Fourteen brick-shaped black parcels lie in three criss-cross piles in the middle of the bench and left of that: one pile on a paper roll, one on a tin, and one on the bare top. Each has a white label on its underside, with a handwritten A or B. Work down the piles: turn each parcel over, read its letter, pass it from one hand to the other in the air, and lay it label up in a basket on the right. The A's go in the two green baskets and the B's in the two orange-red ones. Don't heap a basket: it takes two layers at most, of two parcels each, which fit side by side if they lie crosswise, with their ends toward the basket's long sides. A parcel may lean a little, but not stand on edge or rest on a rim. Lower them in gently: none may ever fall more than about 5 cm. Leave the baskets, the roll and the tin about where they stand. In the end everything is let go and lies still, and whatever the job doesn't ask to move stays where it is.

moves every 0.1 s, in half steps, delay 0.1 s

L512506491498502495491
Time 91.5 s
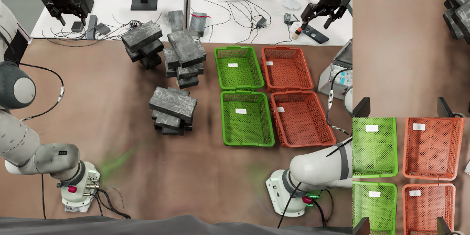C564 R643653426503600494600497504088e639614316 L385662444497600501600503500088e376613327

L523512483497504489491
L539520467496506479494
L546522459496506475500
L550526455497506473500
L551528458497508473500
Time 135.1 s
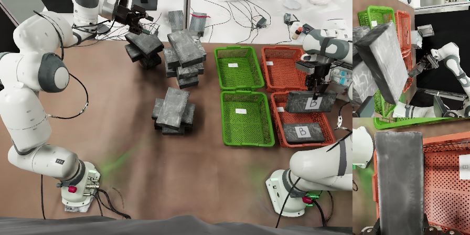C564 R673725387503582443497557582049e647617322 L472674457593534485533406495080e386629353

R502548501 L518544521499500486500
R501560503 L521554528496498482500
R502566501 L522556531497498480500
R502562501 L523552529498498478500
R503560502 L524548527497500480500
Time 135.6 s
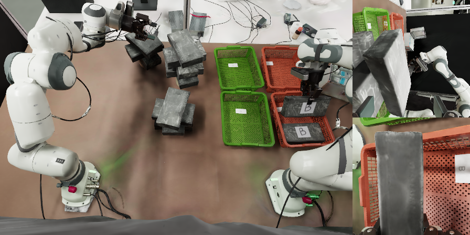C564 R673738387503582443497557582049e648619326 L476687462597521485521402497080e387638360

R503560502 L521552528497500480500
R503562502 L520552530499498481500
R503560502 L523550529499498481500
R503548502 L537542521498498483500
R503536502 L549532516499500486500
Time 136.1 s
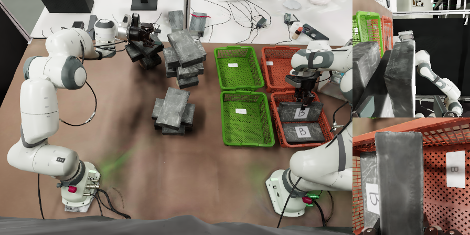C564 R673753387503582443497557582049e650623332 L482701468599506486506400500080e388652370

R503520504512502500517 L555516508500500491500
R502514505523502499517 L555502504
R501516498527500501534 L550494501
R499524493522498501528 L541496500
R497526496518500501519 L531500501
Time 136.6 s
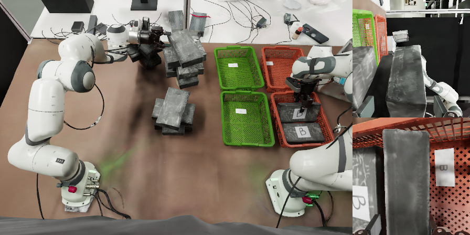C564 R674758388503589455497545589068e650621328 L496704468599501485501400500080e393660373

R498522503518500501515 L514500503498498499460
R499518502515500502507 L504498505498498499460
R499518502511500501505 L498498503501498498460
R499516502507500499500 L499498502501498498460
R501516503507500499500 L499498502499498497460
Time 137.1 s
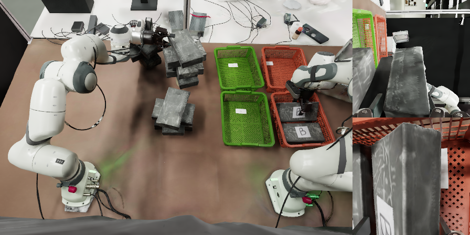C564 R673763388503594467497533594088e650619325 L499704468599500486500400500054e394661373

R501516503506500501500 L500506500500500500460
R502516501506500501500 L500504500500500500460
R499512502 L500504500500500500460
R498508499 L500504500
hold
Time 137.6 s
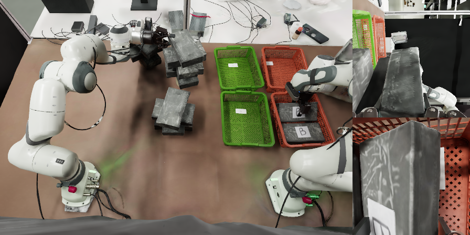C564 R673766389502596472497528596088e650619325 L499704468599500486500400501048e394661373

hold
hold
hold
hold
hold
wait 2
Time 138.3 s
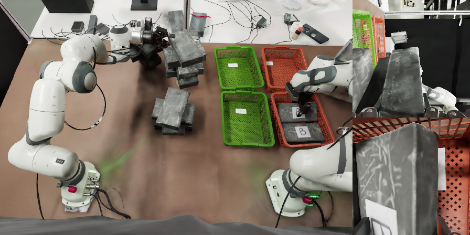C564 R673767389502596472496528596088e650619325 L499704468599500486500400501048e394661373

hold
hold
hold
R500486504 L498488499
R500472509 L496474500
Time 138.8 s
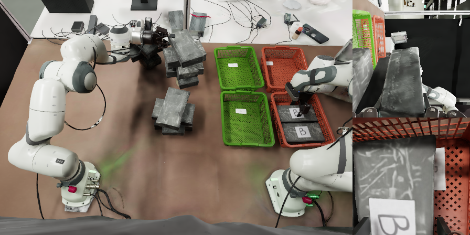C564 R673767389502596472496528596088e650619324 L499704468599500486500400501048e394661372

R498444512 L497448496496500503490
R499430511 L501424494492500502490
R498424508 L512420484485500503490
R498430503 L520430477480500503490
R495432502 L527442472477500503490
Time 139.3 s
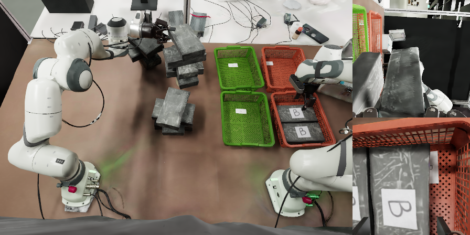C564 R673752392502596472497528596088e647615318 L500691466599501485503400508048e394653369

R492430502502498501500 L531440469475500504490
R483430506502496501500 L534444464472500505490
R475432507502494501500 L536450461472500505490
R467438509502492501500 L540458458472500505490
R465440510503490502500 L542462457470500504490
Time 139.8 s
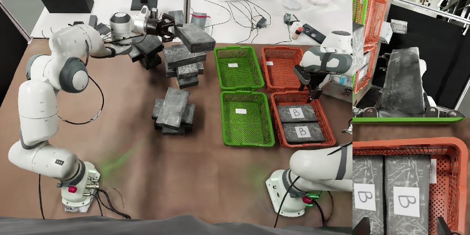C564 R670734394503596473493527596088e644612309 L509679456599503483509406532048e396644363

R462442511505488503500 L543468455470498504490
R462440511503488502500 L544472454470498504490
R464440512503490502500 L543476451469500506490
R464440512503490502500 L543480451470500504490
R465440513503490504500 L544486454470500504490
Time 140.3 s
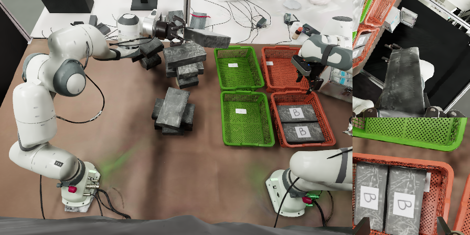C564 R660719398504597478483523596088e640610301 L521674443598505482514419557048e398637356

R465440510503490504500 L544490454470500504490
R465438513503488502500 L545490452469500506490
R465440510503488502500 L545494452469498506490
R463440509503490502500 L545498452469500506490
R466440511503490502500 L546500455470500504490
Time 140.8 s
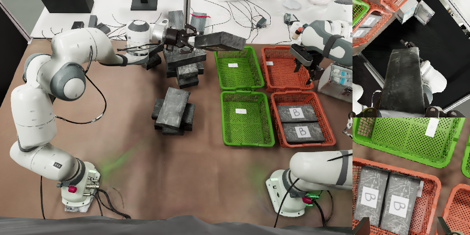C564 R651703401504598481473519594088e638610297 L533675430598506479520439577048e402634352

R466440511503490502500 L545502456468500505490
R462440511503490502500 L545504456468500505490
R462440511503488502500 L546506455468500505490
R463442509503488502500 L544508458465500506490
R463442509503490502500 L544514458465500506490
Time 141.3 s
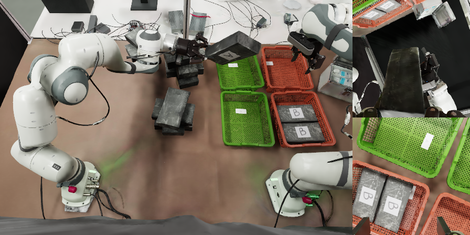C564 R641688405505599485463515592088e637609295 L545679416597506476524466591048e406634349

R463442509503490502500 L546514459465500506490
R460442510503488502500 L544514463463498505490
R458444509503488504500 L543514464462500506490
R457446508503488504500 L538516469464500507490
R456446510503488502500 L539516471464500507490
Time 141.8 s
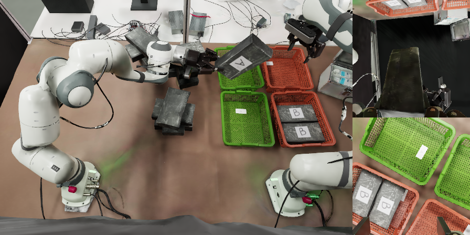C564 R631673408504599490453511588088e636609295 L556686405596505474526500597048e411637349

R454448509503488502500 L537516475463500505490
R452450508503488502500 L534514476463500505490
R450452507503488502500 L530516483462500506490
R449452506503488502500 L528514483462500506490
R444456501503488502500 L526510487463500505490
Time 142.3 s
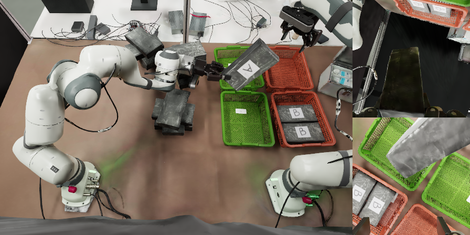C564 R618659410503600494443507582088e635610298 L565693397596503472526534590048e415641350

R445460504503488502500 L521510491465500506490
R446468502503490502500 L514500499467500506490
R454472500503492502500 L510496499471498507490
R464480498502494501500 L507494499479498504490
R479488500 L504494500487500502490
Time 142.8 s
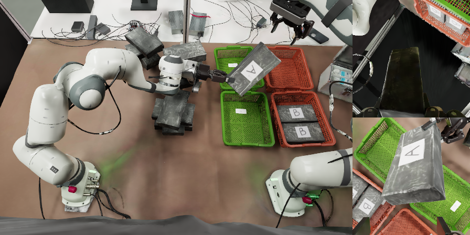C564 R605651410502600498435503576088e633610300 L568696394596501471523561576048e418645351

R481492501500496500500 L503490504482500504490
R483492502502496501500 L502490505476500505490
R479488497 L500490504477500503490
R485490498502498501500 L500490504480500503490
R488494498 L500490504483500502490
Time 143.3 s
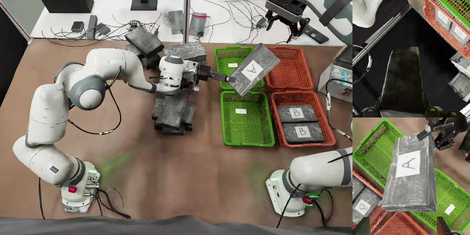C564 R600648410501600499433501574088e633610302 L569697394596501471519574565048e418645351

R487494499500496500500 L501488503485500503490
R484494500 L501488503485500503490
R487492499502498501500 L501490503484498505490
R496496500 L500490504490498501490
L501488503457500511490
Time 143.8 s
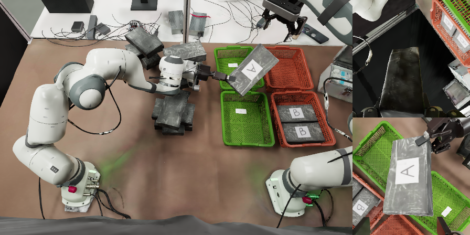C564 R597647410500600500431501573088e632611303 L569697394596501471516583554048e418645352

L499488502419500521490
L500488504421500522490
L500490504439500519490
L501490503470500508490
L501490503493500501490
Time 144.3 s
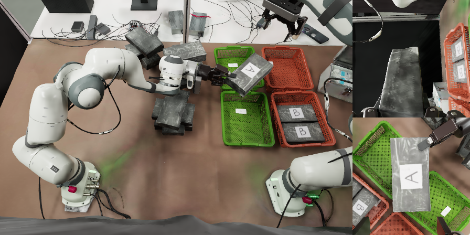C564 R597647410500600500431500573088e632610302 L569697394596501471500600502048e417645352

L500490504
L500490504
L500490504
L501490503
L501492503
L500496500
hold
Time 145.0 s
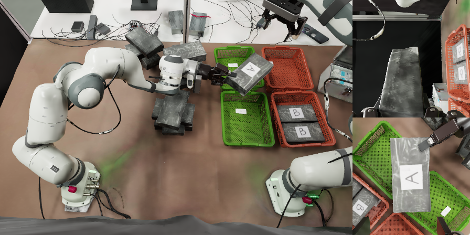C564 R597647410500600500431500573088e632611302 L569696394596500471500600500048e417645352

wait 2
R498512495493502496500 L502502492506502501490
R498526487489506491500 L506506485513504505490
R496546482483514486500 L512512470524510511490
R495554476479516484500 L515516465531512515490
R495560472475516484500 L516516463531512515490
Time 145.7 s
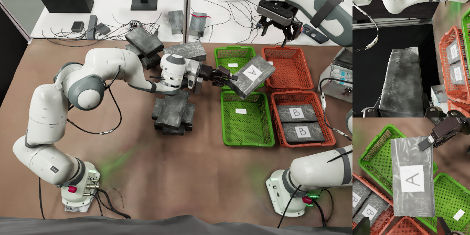C564 R596653406506599490436512576088e632611306 L570697390594508467496599513048e418644350

R496558475476518482500 L517518466531512515490
R498556476476518482500 L515518465531512515490
R496554475476516482500 L516518468531512515490
R496556475475518484500 L514518467531512515490
R496558475476518482500 L516516468531512515490
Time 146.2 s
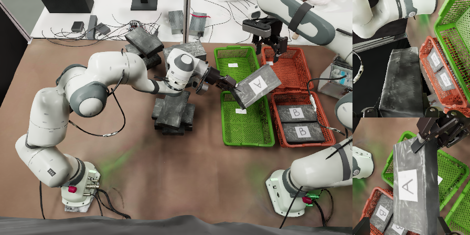C564 R595670399518592465453539579088e629615316 L574701380587529461488590541048e423642344

R494556474478516483500 L516516468531510515490
R494554474478516483500 L516516468532510513490
R495554472477518485500 L514516467532512513490
R494558474475518484500 L513516468531512515490
R498558471480514487500 L509508484517506510490
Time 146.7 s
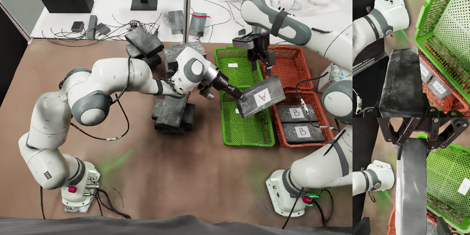C564 R594685391524579443473562574088e627620326 L578705370578550463485573566048e427641338

R501552469485510489500 L505502498505500503490
R503526479494506494500 L498502508
R506520481 L499502506
R507522479
R509530471
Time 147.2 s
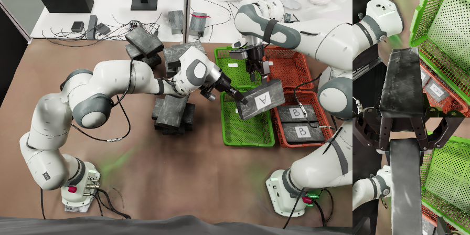C564 R595695385525571435482570569088e627621329 L578706369576554464484570570048e428641336

R506518485
R506510490
R505510491
R505516487
R504514489
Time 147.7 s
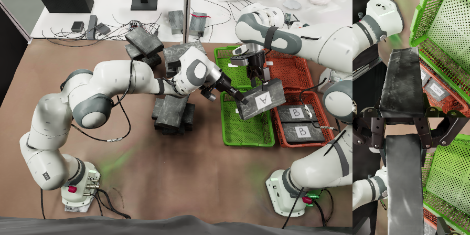C564 R596700380525571435482570569088e628619325 L579706369576554464484570570048e428641336

R505510491
R505508491
R503510490
R501506494
R501502498500500500460
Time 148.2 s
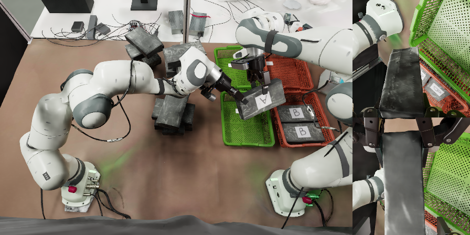C564 R597702378525571435482570569088e628618323 L579706369576554464484570570048e428641336

R502500501499500502460
R502500501499500502460
R502500501500502500460
R500500500500500500460
R500500500500500500460
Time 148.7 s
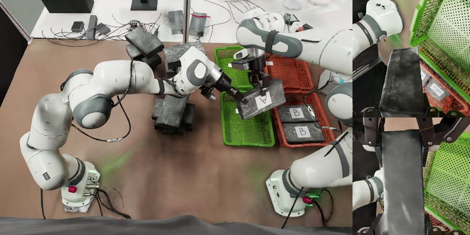C564 R597703378524572435482570569052e628618323 L579706369576554464484570570048e428641336

R498498499498500499460
R498498499500500500460
R498498499500500500460 L499500502500498500531
L499500502502500501531
L487492507502500501531
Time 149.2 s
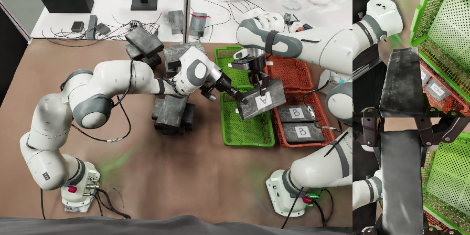C564 R597703378525572435482570569048e628618323 L579706369577554465484569570052e428640336

L476486505499500502524
L455474514499500502515
L444468519498500499507
R513500505 L438472525497496498500
R526498510 L439478528494494499500
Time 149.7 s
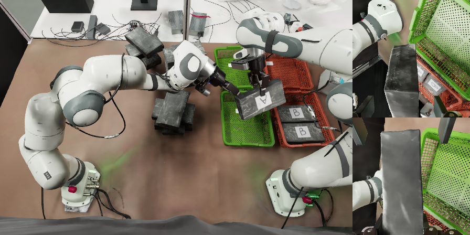C564 R597702378524572435482570569048e629618323 L570700374577553466483570570080e422635335

R532516495498510503490 L443488528494490499500
R526532478497520505490 L443490532492488498500
R506550460498524508490 L440494533490486497500
R491550454501522507490 L443494532490486497500
R482548451501522507490 L443492532491486495500
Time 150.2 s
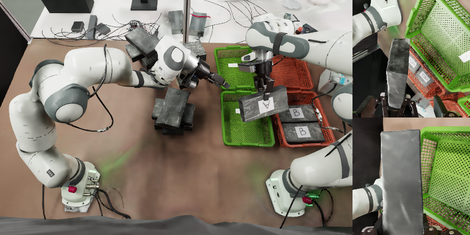C564 R602709374512571431489571570048e632616320 L556697384582550471476575562080e413627334

R485548453500524509490 L443494532490484497500
R489548455500524509490 L443494532490484497500
R489550455500524509490 L443494532492486498500
R485548453501522507490 L443492532491486495500
R485548453499524506490 L442494534490486497500
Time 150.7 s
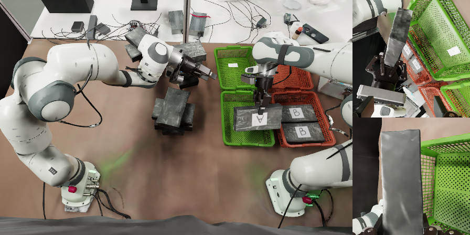C564 R598721361493570429499571571048e633613312 L541695395587545480470581551080e404621332

R492528473500514504490 L442494534490486497500
R499510493 L445492533490486497500
R499494506 L443492532490486497500
L443494532490486497500
L443494532490486497500
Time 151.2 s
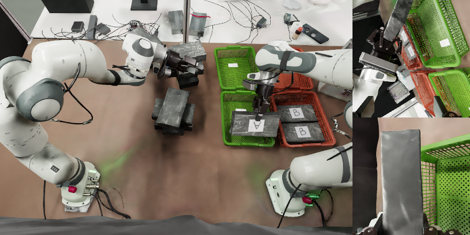C564 R597726357485570430502571571048e634612309 L527693405590541489466585539080e398618329

L445494533490486497500
L445492533490486497500
L445492533490486497500
L443494532490486497500
L443494532490486497500
